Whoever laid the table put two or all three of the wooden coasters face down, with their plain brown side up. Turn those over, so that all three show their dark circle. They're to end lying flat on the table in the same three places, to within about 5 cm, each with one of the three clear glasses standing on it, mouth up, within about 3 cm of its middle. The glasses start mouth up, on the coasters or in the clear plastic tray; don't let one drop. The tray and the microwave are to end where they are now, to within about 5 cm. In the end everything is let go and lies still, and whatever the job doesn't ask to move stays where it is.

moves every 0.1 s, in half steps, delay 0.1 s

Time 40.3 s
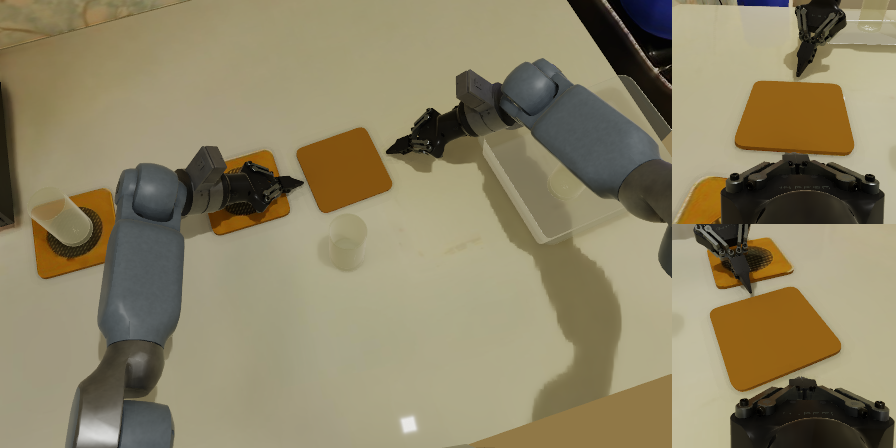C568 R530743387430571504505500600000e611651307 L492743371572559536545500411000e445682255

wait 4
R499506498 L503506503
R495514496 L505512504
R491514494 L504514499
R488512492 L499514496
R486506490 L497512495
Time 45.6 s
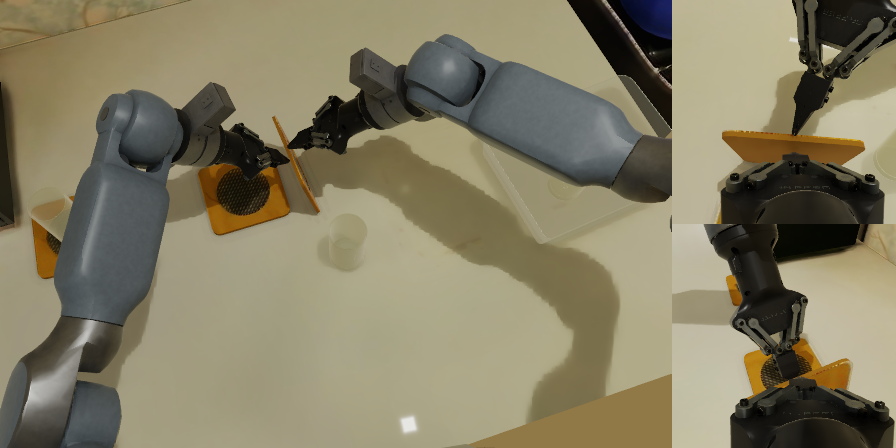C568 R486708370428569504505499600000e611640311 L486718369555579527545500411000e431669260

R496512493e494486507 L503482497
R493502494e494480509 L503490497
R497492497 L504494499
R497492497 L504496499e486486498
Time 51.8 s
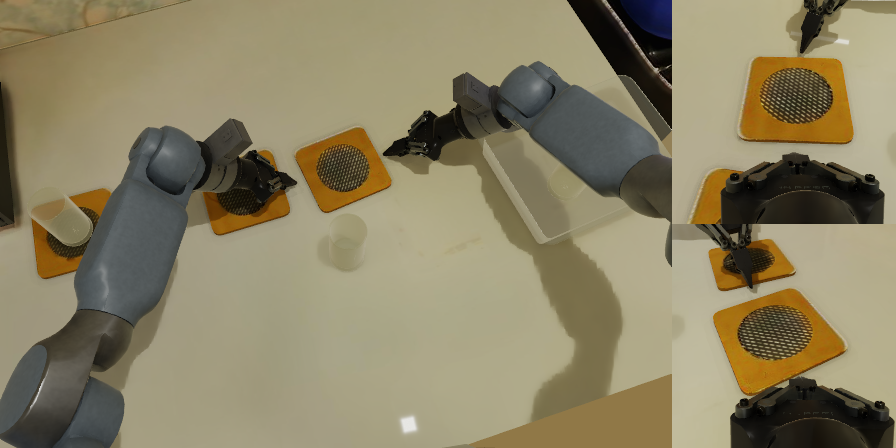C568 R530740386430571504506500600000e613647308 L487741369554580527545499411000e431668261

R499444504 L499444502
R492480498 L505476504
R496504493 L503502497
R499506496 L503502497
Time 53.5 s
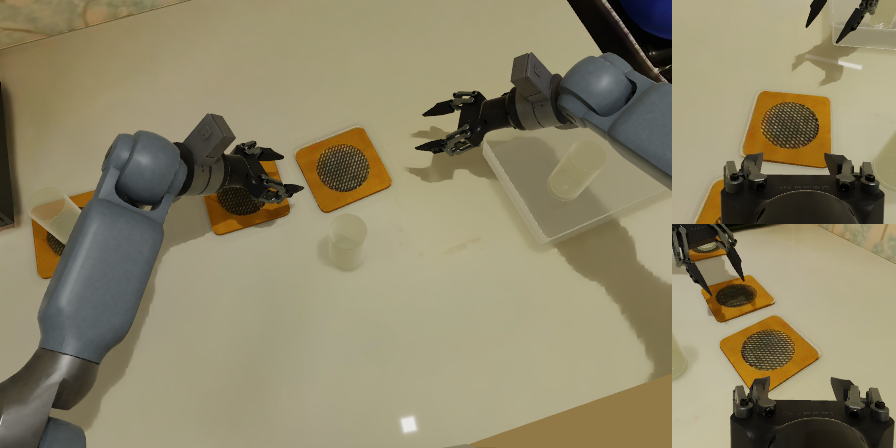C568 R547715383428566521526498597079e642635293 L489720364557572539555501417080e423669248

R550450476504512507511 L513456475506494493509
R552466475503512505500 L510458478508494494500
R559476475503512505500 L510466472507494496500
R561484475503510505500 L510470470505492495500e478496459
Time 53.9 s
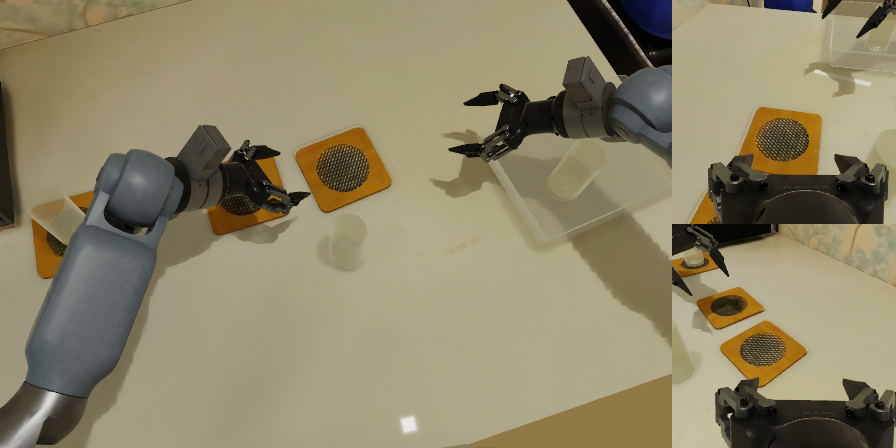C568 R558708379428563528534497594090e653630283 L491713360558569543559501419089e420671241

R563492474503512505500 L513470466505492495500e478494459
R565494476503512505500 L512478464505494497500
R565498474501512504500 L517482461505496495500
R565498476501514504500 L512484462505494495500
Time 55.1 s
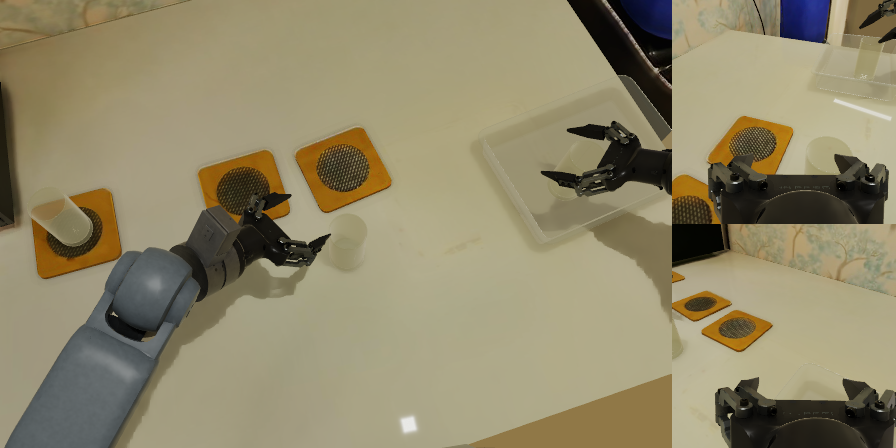C568 R598706366432554550558497582090e668618255 L499707337557557558571501430089e413670214

R541502486502508501500 L507502475504498499500
R554498484503510503500 L510500472505494495500
R573502476501514504500 L515506459504494493500
R570510478501514504500 L512510464505492495500e487480463
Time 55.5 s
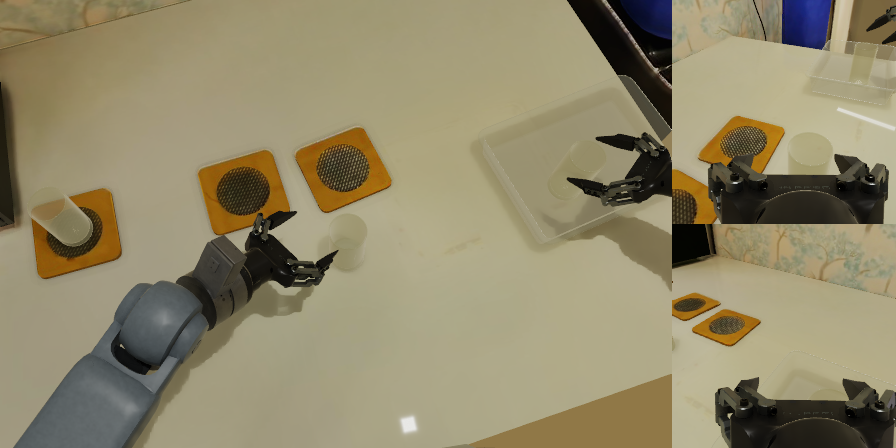C568 R608705363434551555563498577090e670614249 L501708331557554562573501432089e410666207

R566516479501512502500 L508518469505492495500e487478472
R557516482499510502500 L510520472503496497500
R547512486499508502500 L508518479503496497500
R531518492501508502500 L503512490
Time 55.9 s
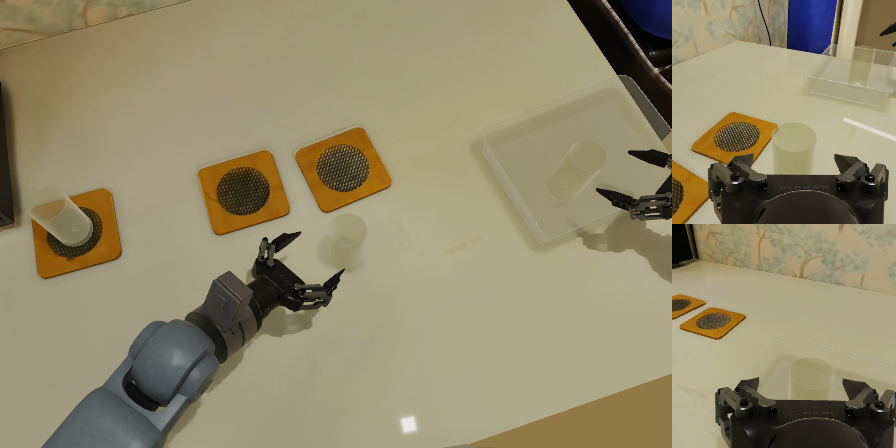C568 R619708359437549560569499573090e670612246 L503712325556550566576500435089e409664201

R518524495501508502500 L502516494502496499500
R509524496499506502500 L498514501
R507518498500506500500 L498516499501496498500
R508512500 L495510503
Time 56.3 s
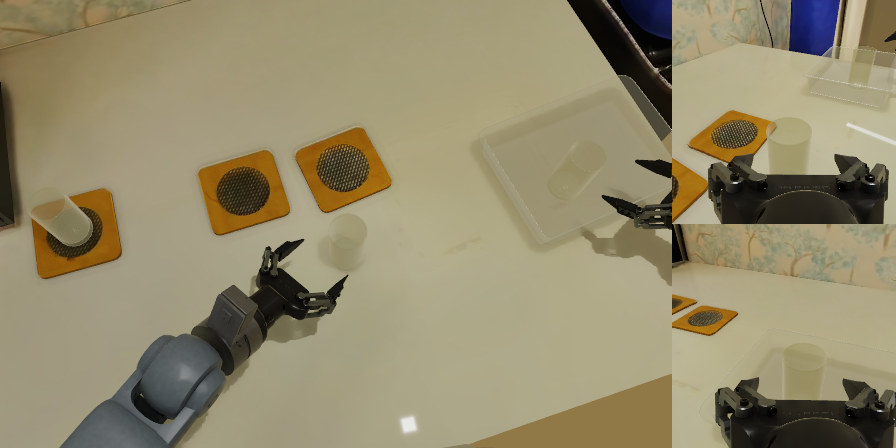C568 R622712358439548563572499570090e670612247 L503714324556549567577500436089e410665199

R502510499501502502500 L496508501
R502510501501504502500 L495506503502498499500
R507514498 L498508501
R504510499500504500500 L498512501502496501500
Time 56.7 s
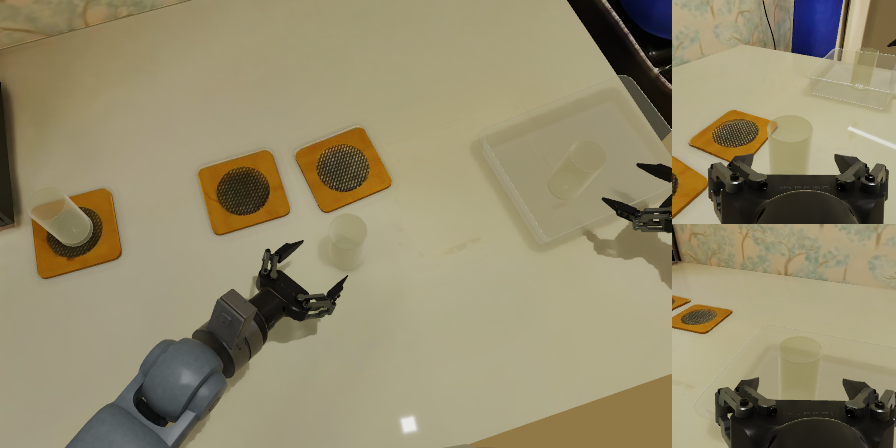C568 R623715358441548565574499568090e670613248 L503716324556548568578499437089e411666198

R502508501 L497506503
L498504501
L495500503
L495500503
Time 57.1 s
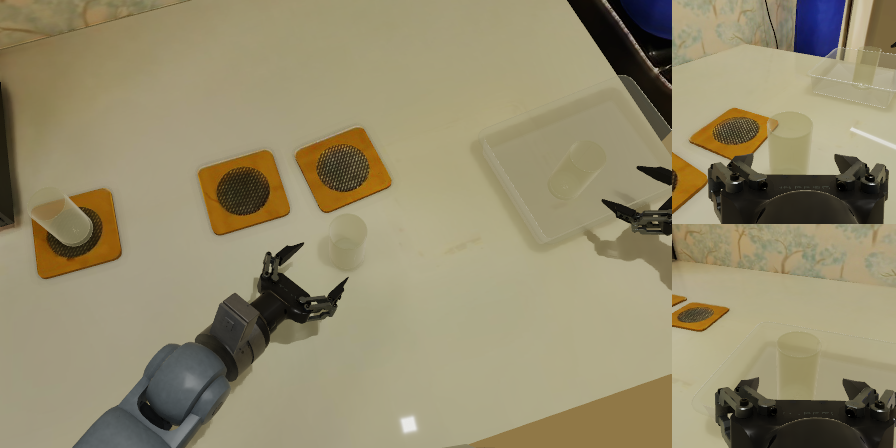C568 R624716358442548566575499567090e670613248 L503717324555547569579500438089e412667199

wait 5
L516512519
L531522538
L541528546
L539532548
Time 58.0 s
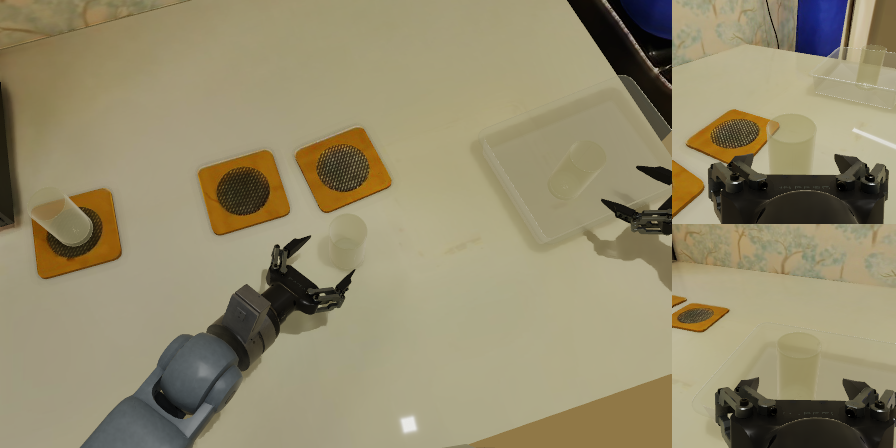C568 R624716358442548566575499567090e670613248 L508720331554547570579500439089e416673203

L536532543
L531530538
L523522529
L518516519
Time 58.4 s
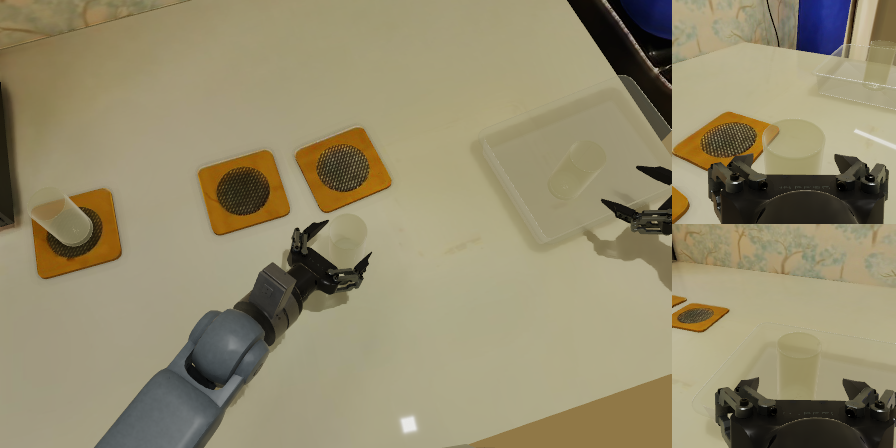C568 R624716358442548566575499567090e670613248 L514726339554547570579500439089e422680210

L510508509498502499460
L506504502499502498460
L502500501500500500471
L502500499500500500488
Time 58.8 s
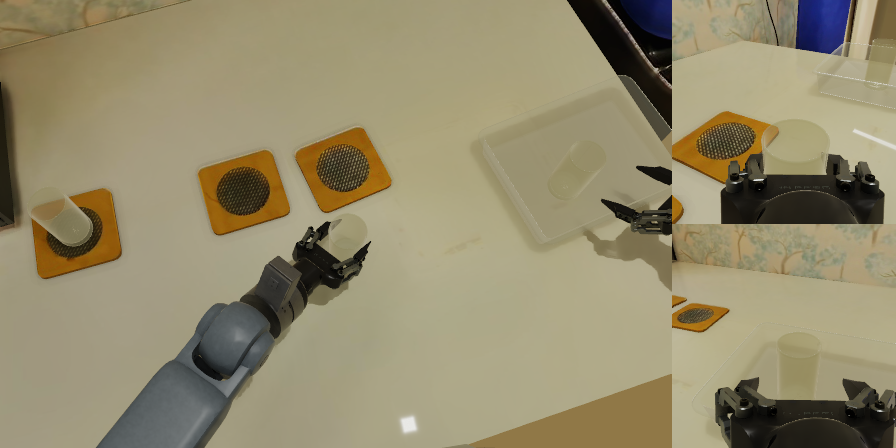C568 R624716358442548566575499567090e670613248 L515727340554547569579500438062e424682212

L503500497500502500488
L505500497500502500488
L502482499
L500464500
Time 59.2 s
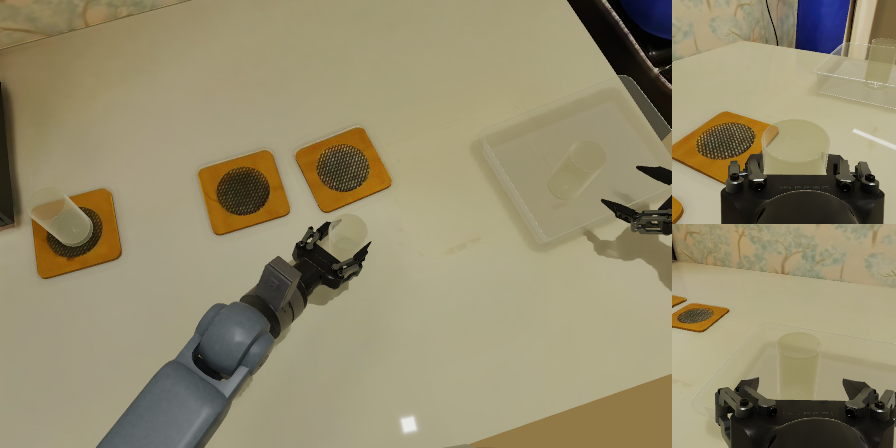C568 R624716358442548566575499567090e670613248 L515727339555548569578500438062e423681212

L486432513
L475410524
L464412532
L462424531
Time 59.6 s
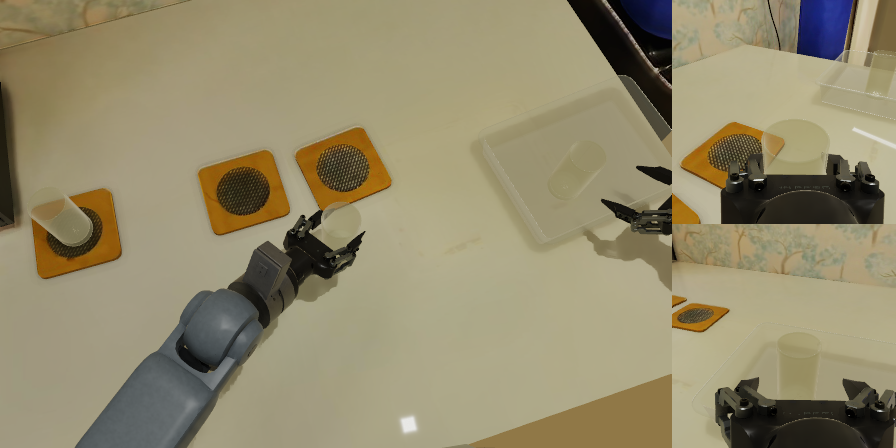C568 R624716358442548566575499567090e670613248 L511714342555548568578499438062e420678214

L473454522e477474516
L493476511e485484510
L504494499
L504492501
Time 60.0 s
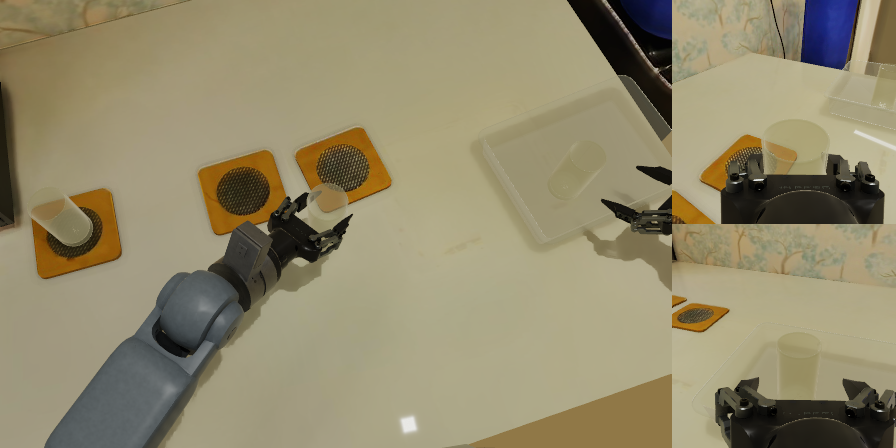C568 R624716358442548566575499567090e670613248 L507709344554548569578500438062e417675216

L501490502
L501490502
L501494502
L499496502
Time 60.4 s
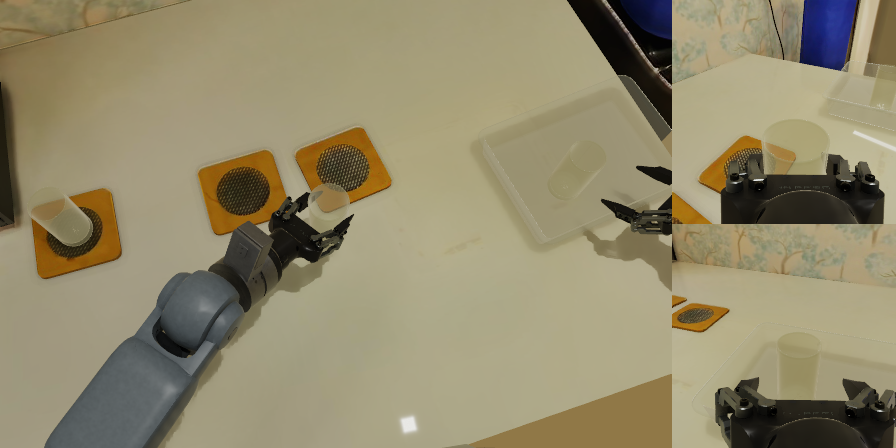C568 R624716358442548566575499567090e670613248 L507709345555547569578500438062e417675216

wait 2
L486504513e499498504
L449518542e495492517
L398534578e489484532
L353538599e487478542
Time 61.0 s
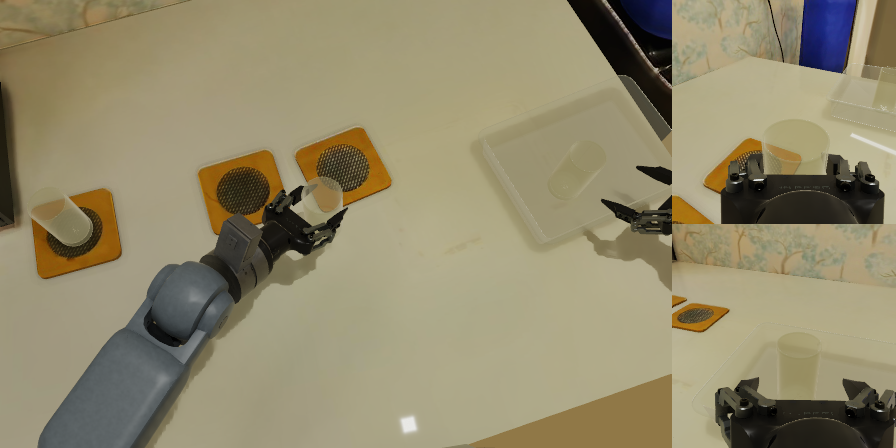C568 R624716358442548566575499567090e670613248 L500711352557546568577499436062e416673219

L337528597497494503490e487476542
L351518575e488476536
L396510546e492484523
L452510518e496494507
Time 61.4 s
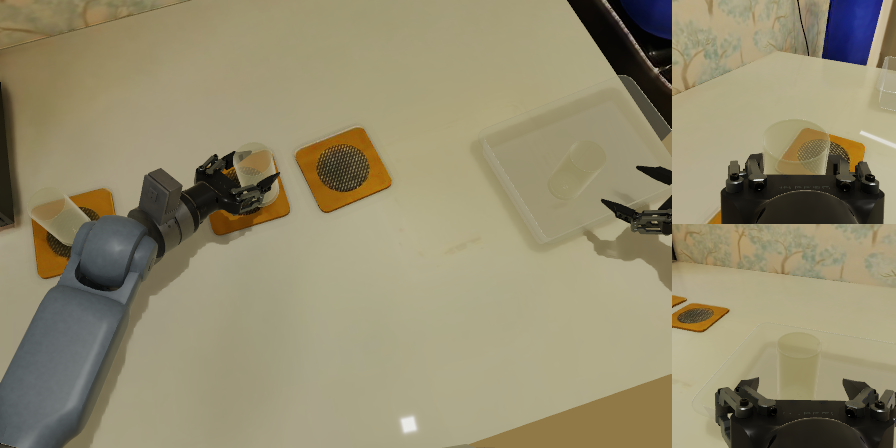C568 R624716358442548566575499567090e670613248 L473713367555547569579500438062e414669226

L489506503
hold
L501504498
L501504498
L501504498
L499504498
L499504498
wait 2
L488520507
L475536514
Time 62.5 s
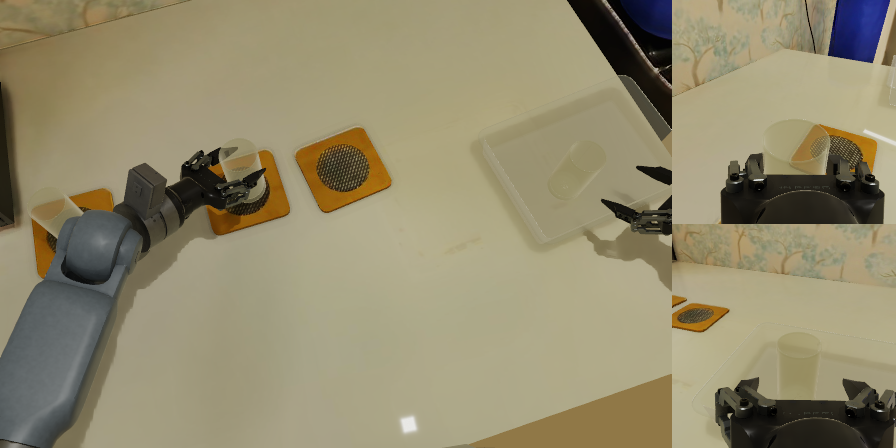C568 R624716358442548566575499567090e670613248 L471715368555548569578500438062e414669227

L473540515
L477536515
L489530509
L495526505
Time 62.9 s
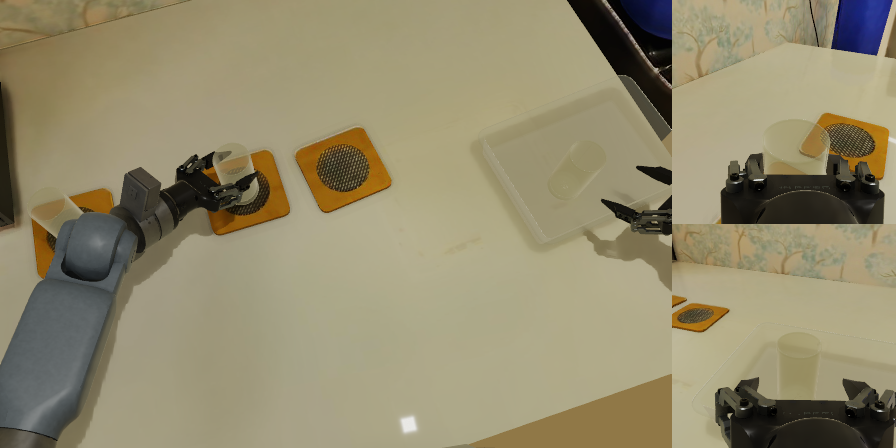C568 R624716358442548566575499567090e670613248 L467723370554548569579500438062e415670229

L498516501
L499510502
L500504500502500499528
L502500501502500499528
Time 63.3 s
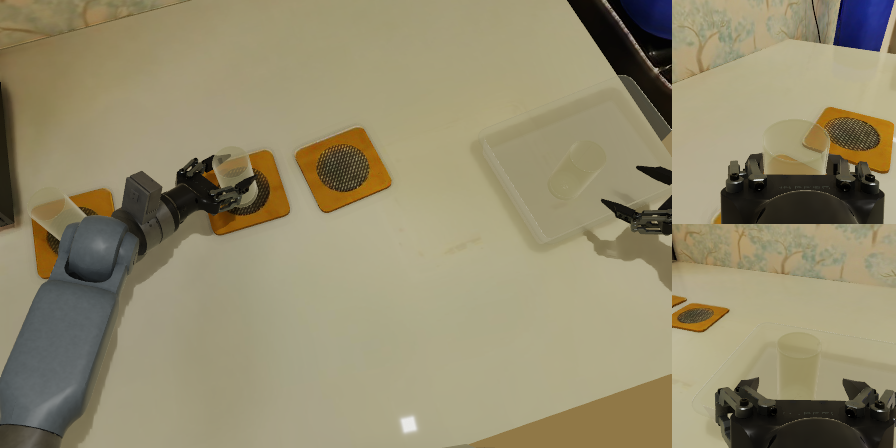C568 R624716358442548566575499567090e670613248 L467725371555547569579500438067e416671230

L499504498498500499522
L498502499498500499506
hold
hold
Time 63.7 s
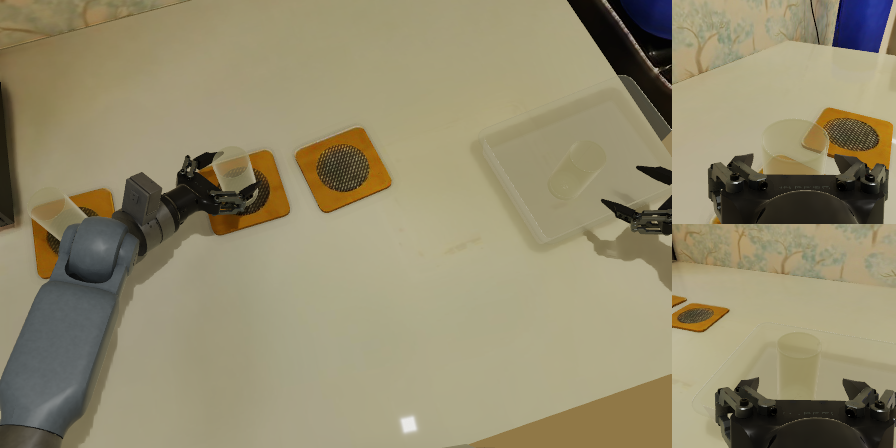C568 R624716358442548566575499567090e670613248 L466725370555547569579500438089e416671229

hold
L491490489
L483478479
L472462465
L472450457
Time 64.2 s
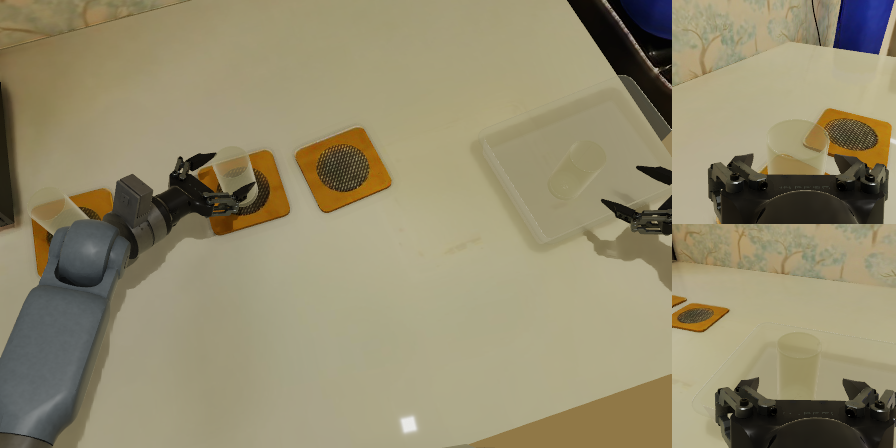C568 R624716358442548566575499567090e670613248 L463721367554547569579499439089e413668225

L470438457
L477432456
L479432461
L483434464
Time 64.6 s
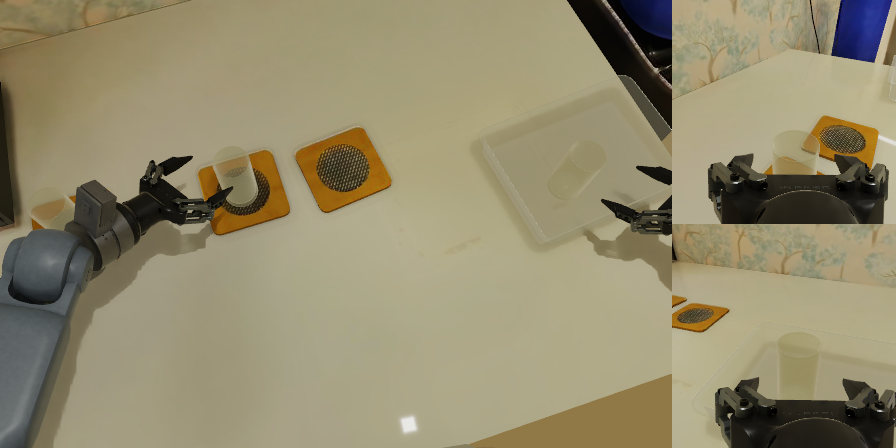C568 R624716358442548566575499567090e670613248 L456708358554547570579499439089e407661217

L494462478
L502488492
L505504495
L503504497
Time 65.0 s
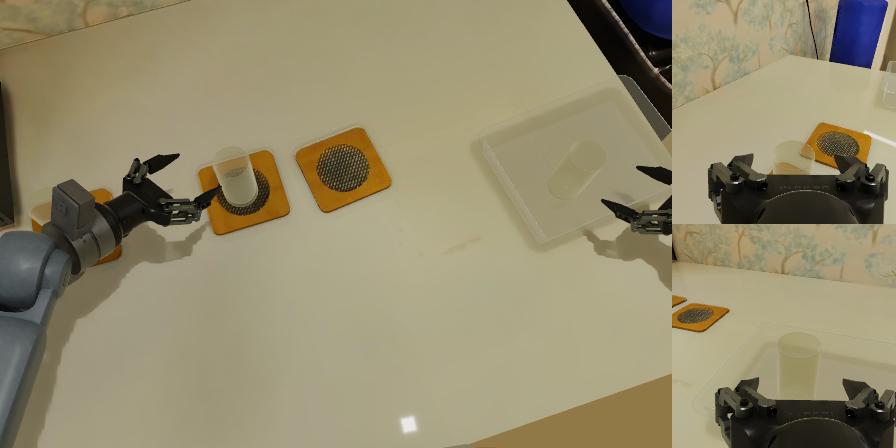C568 R624716358442548566575499567090e670613248 L454702356554547570579500438089e404657214

L503504497
L503504497
L503504497
L502502499
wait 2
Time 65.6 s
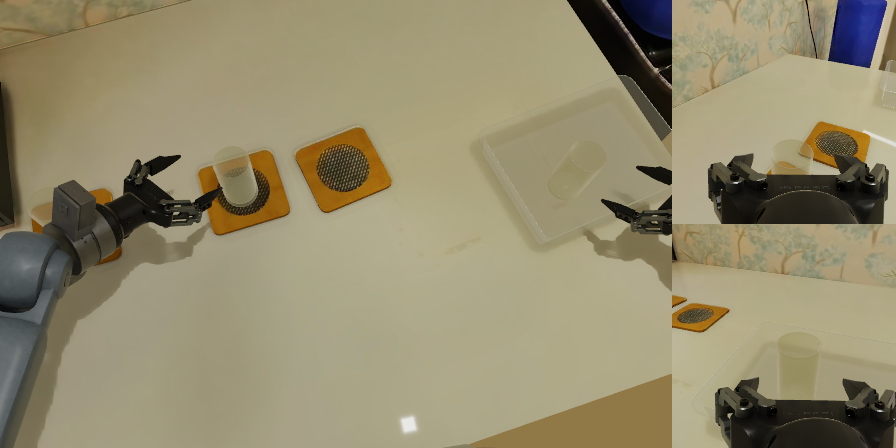C568 R624716358442548566575499567090e670614249 L455703356555547569579499438089e404657214

hold
R489508516
R479516532
R472518542
R478518544
R476520541
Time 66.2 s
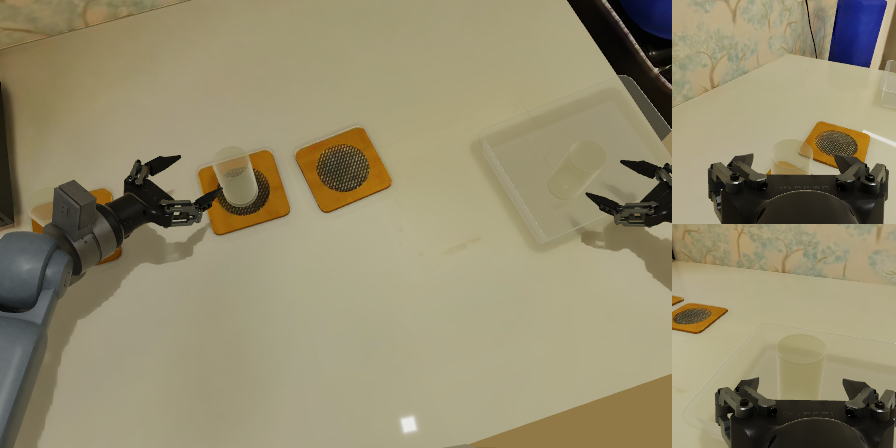C568 R618720364441548566574500567090e668618254 L455703356555547569579499438089e404657214

R476520541
R477518539
R480518536
R486512527
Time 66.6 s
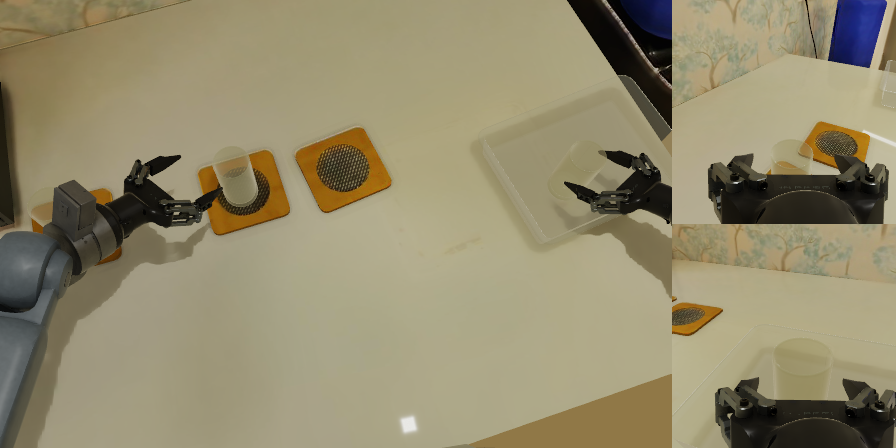C568 R612725371441548565574500567090e666624260 L455703356555547569579499438089e404657214

R493508519
R501502513502500501460
R502498507502500501460
R505498504500500500470
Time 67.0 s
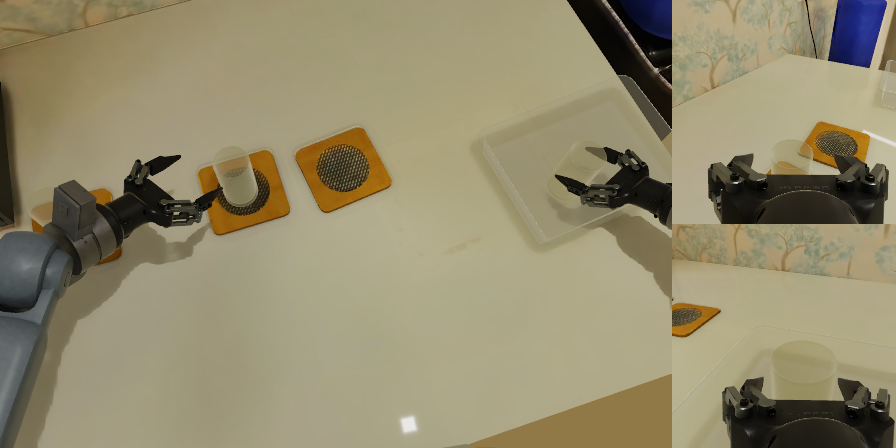C568 R610726373441547566574500567062e665626262 L455703356555547569579499438089e404657214

R506500502500500500489
R506500502501500498489
R503500503501502498489
R503482503
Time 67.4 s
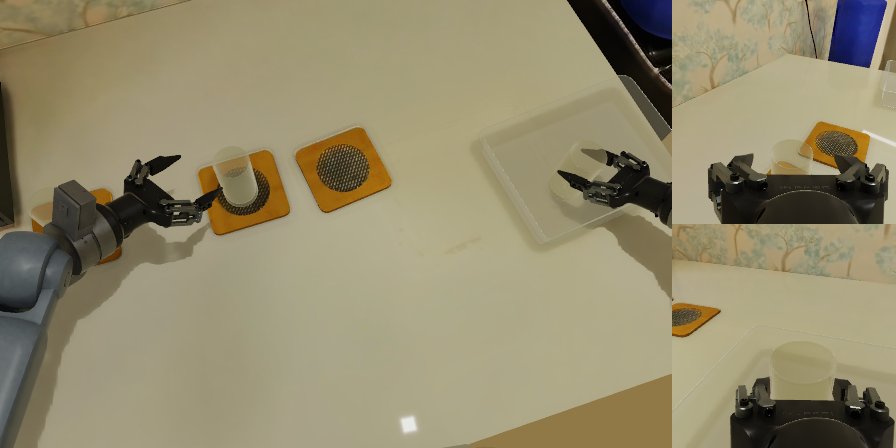C568 R611726374441547566575499567062e666625261 L455703356555547569579499438089e404657214

R502466501
R491436504
R476416506
R456406509
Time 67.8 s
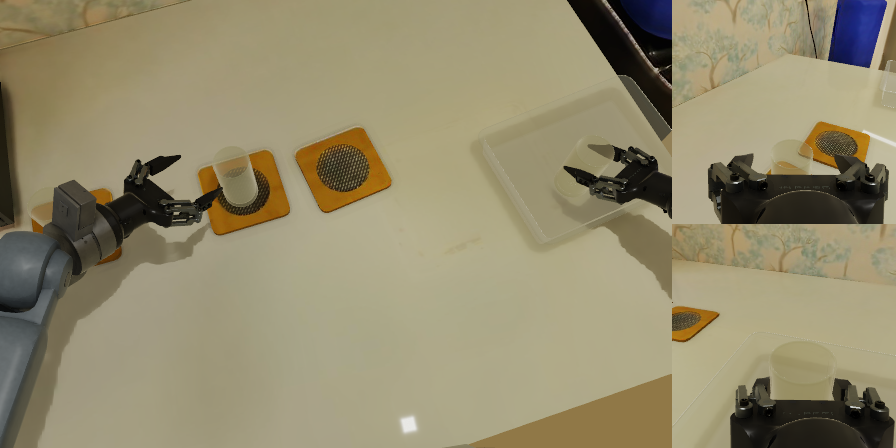C568 R610717373442549566575500566062e667621258 L455703356555547569579499438089e404657214

R442406509
R434418507
R438430506
R462460502
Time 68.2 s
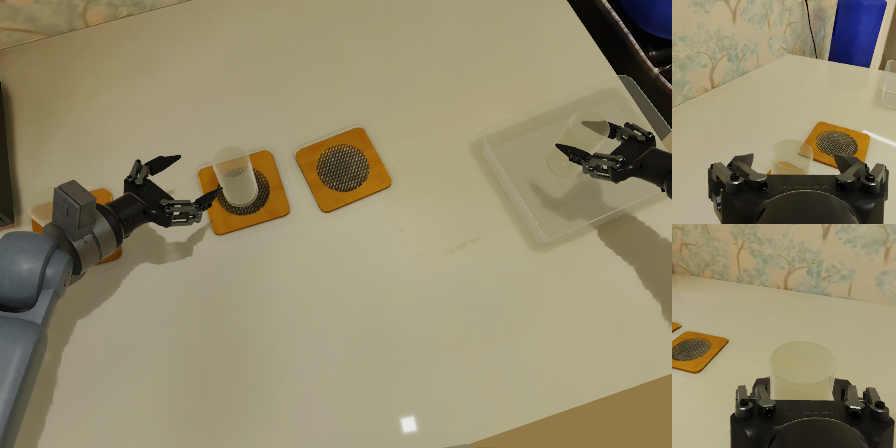C568 R600702374442549566575500566062e669617254 L455703356555547569579499438089e404657214

R485478502
R499494502
R499494504
R499494504
R499494504
R499494502
R499496502
R499496502
hold
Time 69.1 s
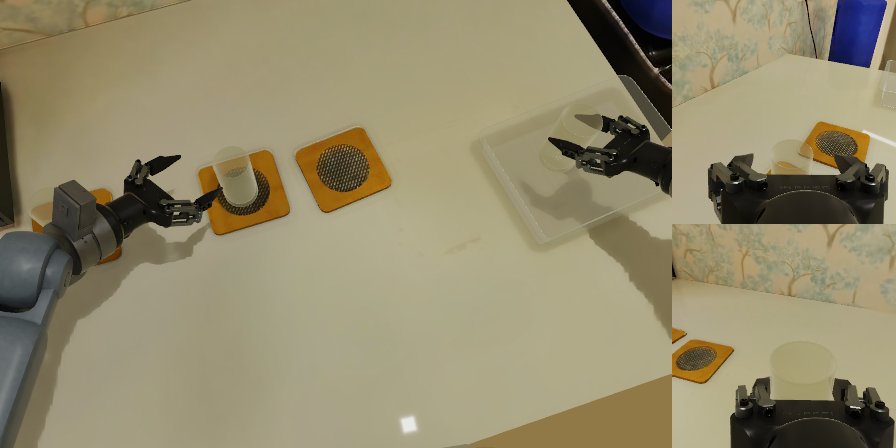C568 R598700375442548566575499567062e669617253 L455703356555547569579499438089e404657214

hold
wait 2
R480500505499496502490e497506512
R427500517499490504490e488522538
R356502527497482503490e473540576
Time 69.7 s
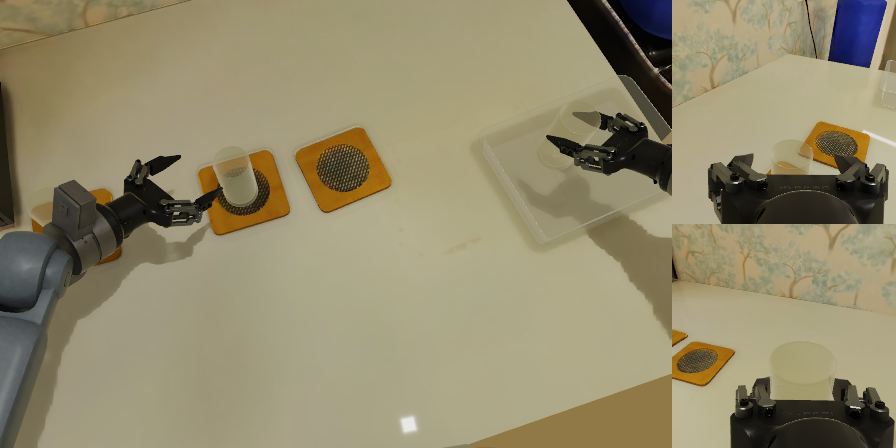C568 R592700376440547564573500568062e667619259 L455703356555547569579499438089e404657214

R299492530497474503490e457550604
R271476527499468504490e441546619
R270464516502468501490e428536619
R292460503505472497490e425522606
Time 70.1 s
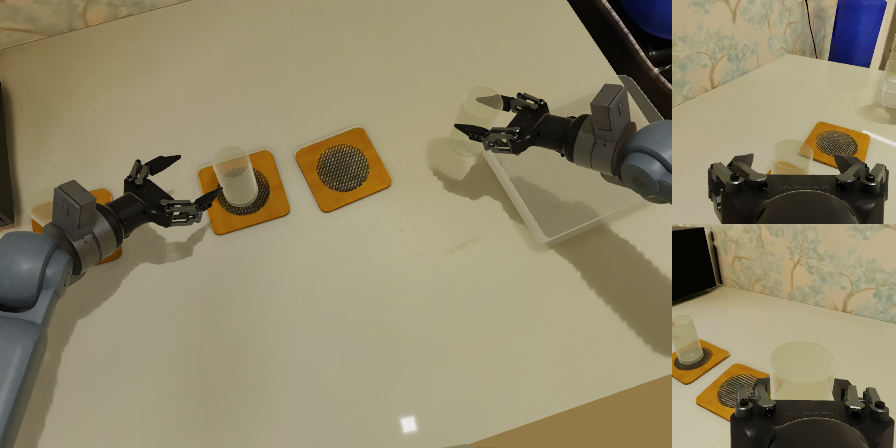C568 R547696381427547550557502582062e657627278 L455703356555547569579499438089e404657214

R334466492503476497490e434512582
R401480492502486499490e457504551
R467492499e483500518
R498504501
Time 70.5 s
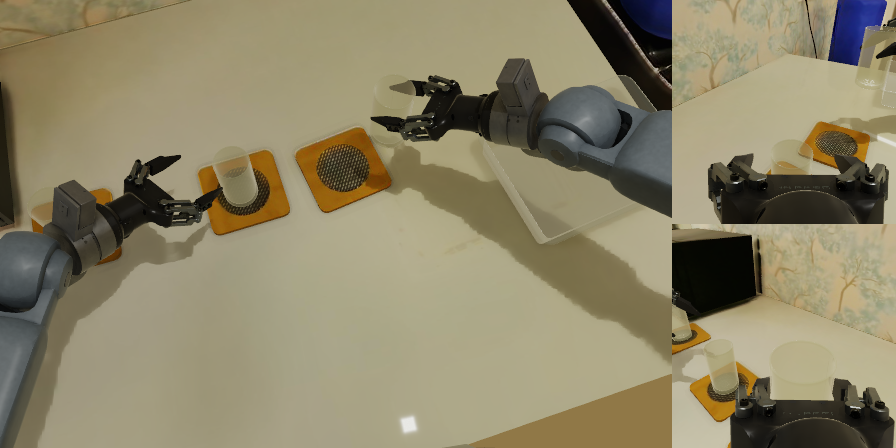C568 R524690380422546542547499588062e647629291 L455703356555547569579499438089e404657214

R500504500
R500504500
R500504500
R500504500
R500504500
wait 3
R484518500
R466536501
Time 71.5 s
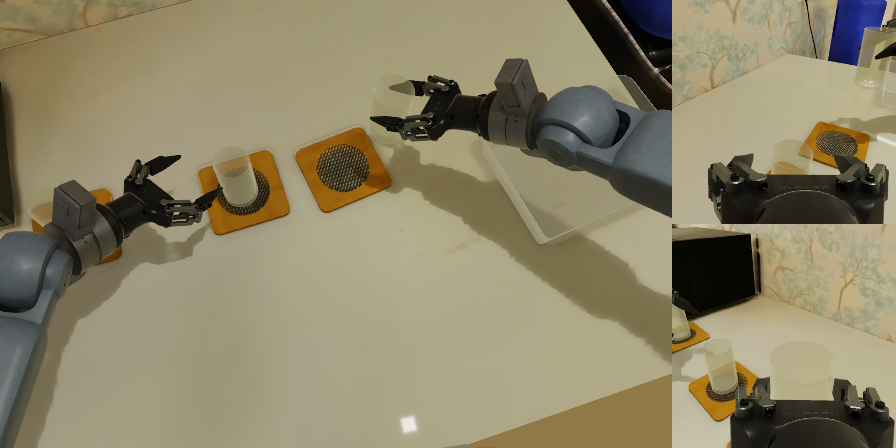C568 R523692381423547543548499588062e646630292 L455703356555547569579499438089e404657214

R457548499
R462548502
R466548503
R468552504
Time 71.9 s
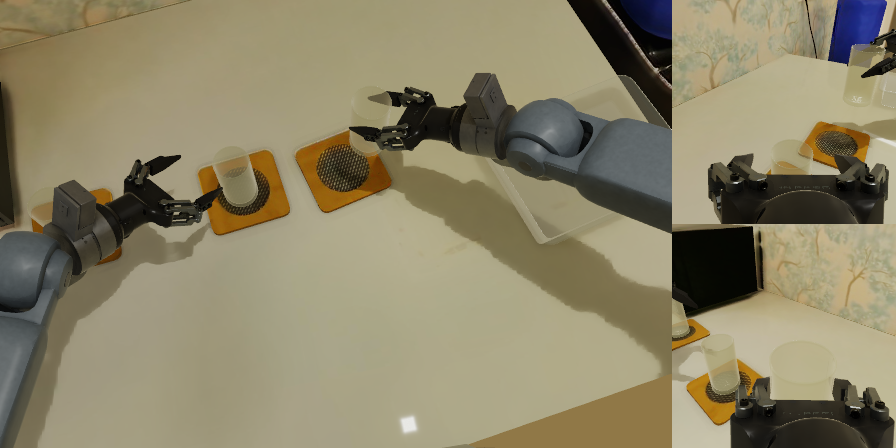C568 R514701381422547542547499588062e639635296 L455703356555547569579499438089e404657214

R472556503
R476556504
R482560504
R487560503
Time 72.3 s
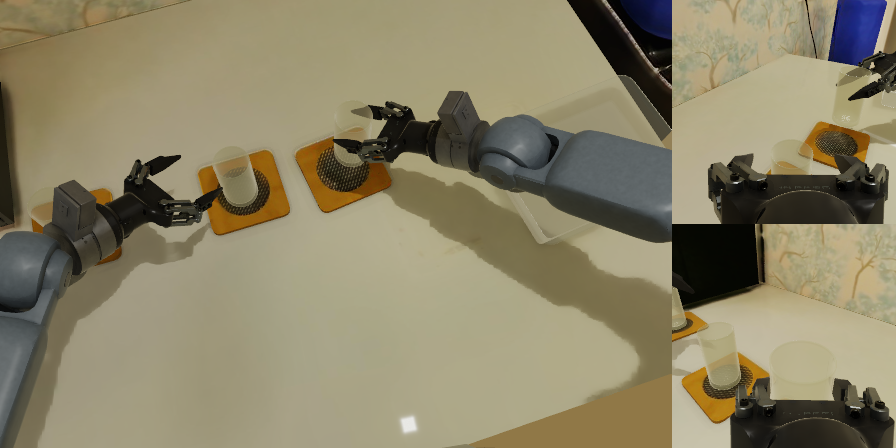C568 R508712381422546542547499588062e633640300 L455703356555547569579499438089e404657214

R494558500
R498552501
R501540502
R502534501
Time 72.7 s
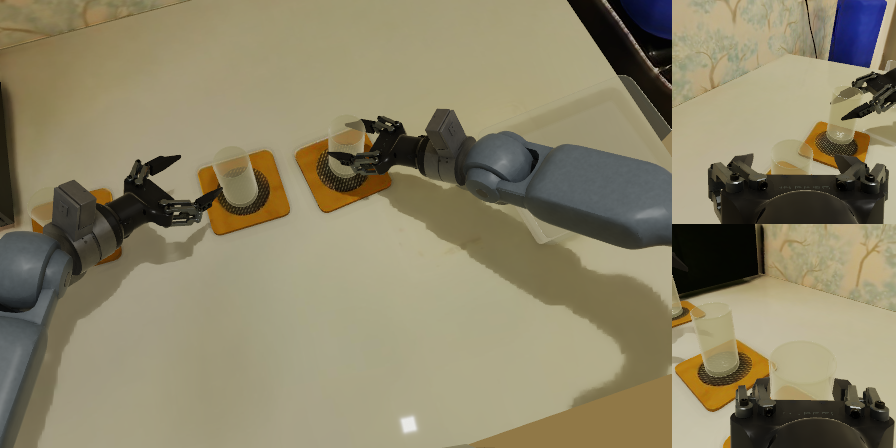C568 R507722381422547542547499588062e629645301 L455703356555547569579499438089e404657214

R502522501
R501514498
R501506498500498500529
R499502498500498500529
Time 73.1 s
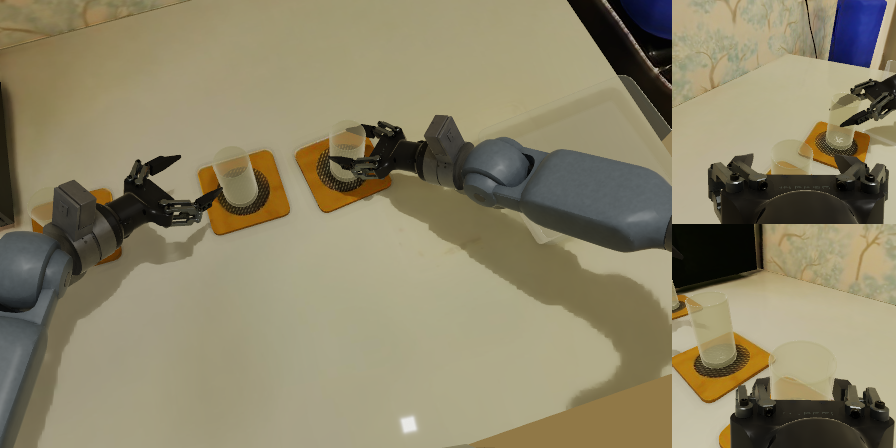C568 R507724381422547542547499588067e628646301 L455703356555547569579499438089e404657214

R501504498499500498523
R502504499499500498507
hold
hold
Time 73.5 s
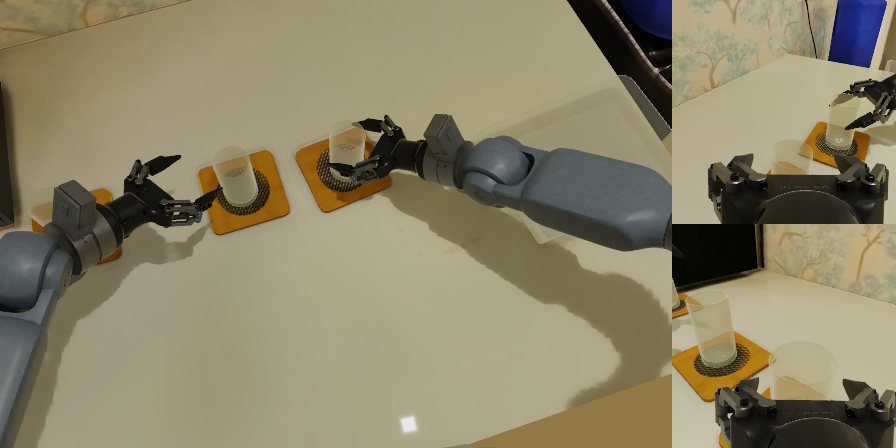C568 R507725382423547542547499588090e629646301 L455703356555547569579499438089e404657214

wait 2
R512490493
R525480486
R540460482
R544448475
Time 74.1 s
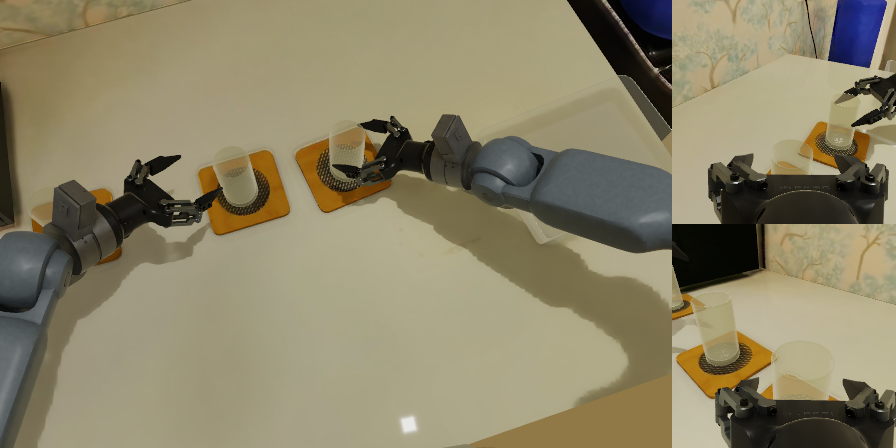C568 R512721379423548541547500588090e634643298 L455703356555547569579499438089e404657214

R544434475
R540428474
R535426476
R533428478
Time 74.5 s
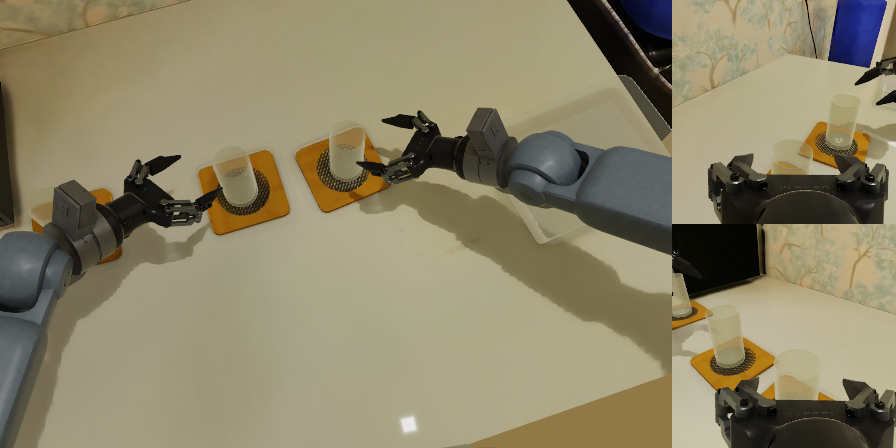C568 R522708374423548542547499588090e644636292 L455703356555547569579499438089e404657214

R516456486
R501482496
R497500497
hold
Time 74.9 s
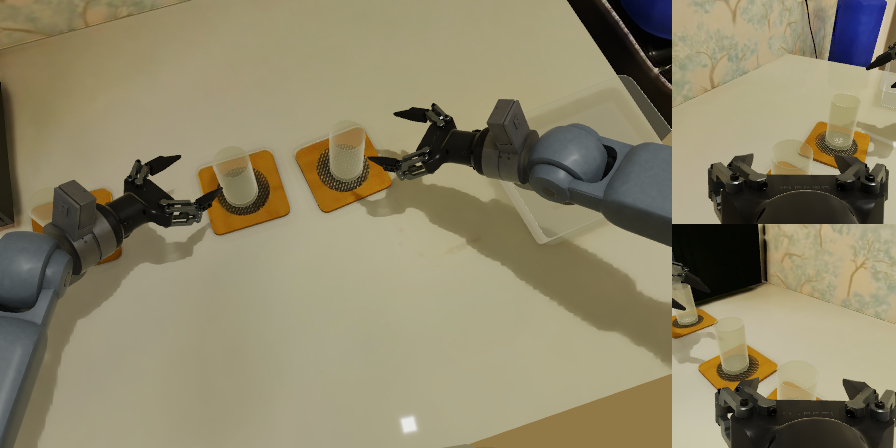C568 R524702372423548542547499588090e648632289 L455703356555547569579499438089e404657214

hold
hold
hold
hold
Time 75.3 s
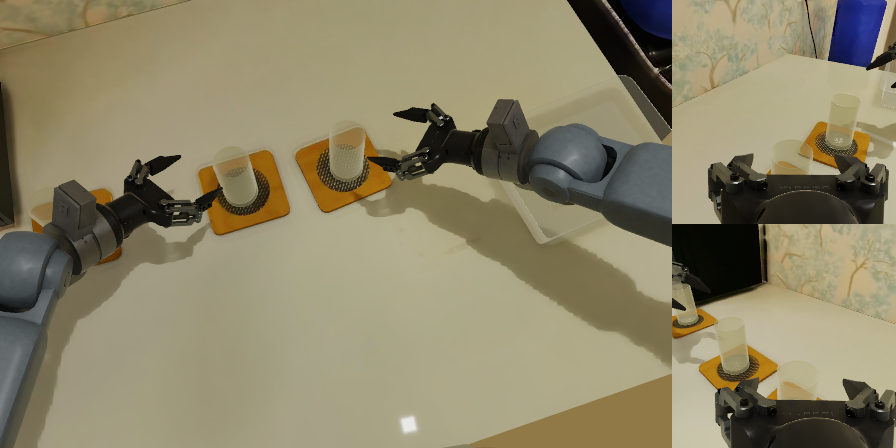C568 R524702372422548542547499588090e648632289 L455703356555547569579499438089e404657214

hold
hold
hold
hold
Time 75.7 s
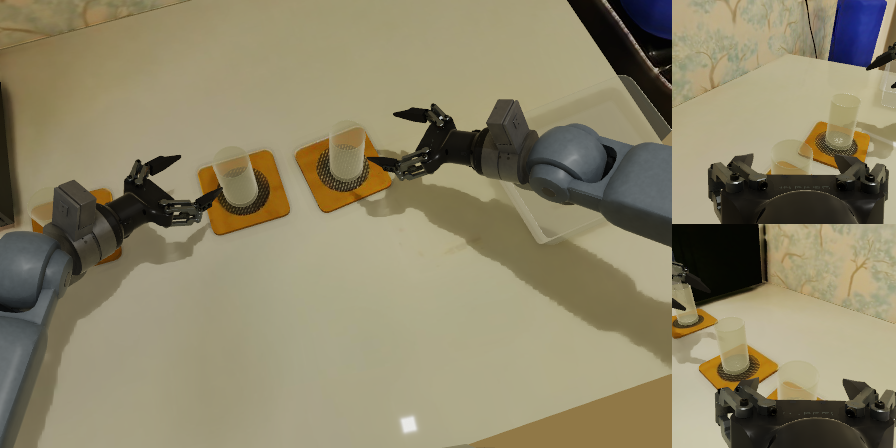C568 R524702372422548542547499588090e648632289 L455703356555547569579499438089e404657214

hold
hold
hold
hold
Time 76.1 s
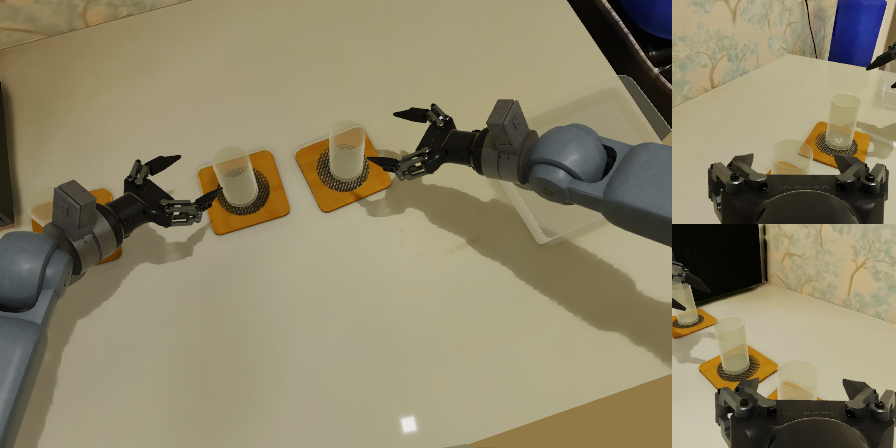C568 R524702372422548542547499588090e648632289 L455703356555547569579499438089e404657214

done
